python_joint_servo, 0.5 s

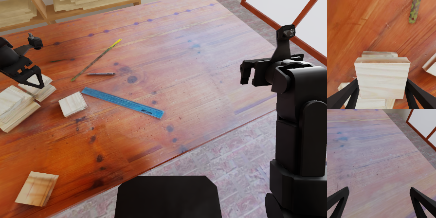R joints -7 13 -2 -120 -5 1 71, 552 -274 109, 84 -10 -54, -1 -99 16, 100. L joints 82 -67 -103 79 85 -15 -69, 538 458 58, 0 0 -100, -48 -88 0, 68. Torso joints 80. Base. Camera 216 25 433, 49 0 -87, -1 -100 0
right.servo_j([-0.129, 0.233, -0.043, -2.096, -0.088, 0.011, 1.231])
right.gripper.move(0.100)
left.servo_j([1.434, -1.167, -1.799, 1.372, 1.487, -0.270, -1.201])
left.gripper.move(0.068)
torso.move(0.080)
base.move(0.000, 0.000, 0.000)

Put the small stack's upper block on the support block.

right.gripper.move(0.099)
left.servo_j([1.440, -1.176, -1.799, 1.575, 1.391, -0.308, -1.201])
left.gripper.move(0.054)
